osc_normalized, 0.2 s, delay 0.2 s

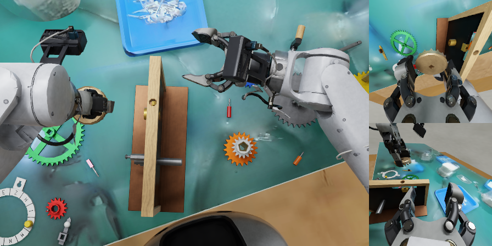R 469 -79 273, 50 86 -9, 86 -48 15, 76. L 438 129 254, 14 -12 -98, -33 -94 7, 75. Camera 233 5 946, 17 -5 -98, -30 -96 0

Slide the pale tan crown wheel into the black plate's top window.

[0.008, 0.084, 0.012, 0.005, -0.041, 0.064, -0.26, 0.049, -0.061, 0.062, -0.003, -0.021, -0.007, 0.42]
